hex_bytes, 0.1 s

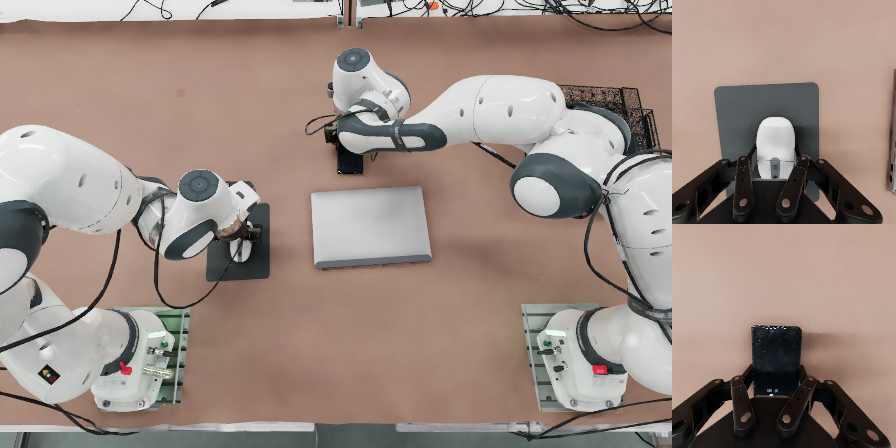R 30 1015 582, 0 100 0, 100 0 0, 73. L -259 1010 301, 0 100 0, 100 0 -1, 58. Camera 1022, -1 95 32, 100 1 0

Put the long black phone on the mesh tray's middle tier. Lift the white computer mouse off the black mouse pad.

807819771800800800A348147ED772800800800CD7
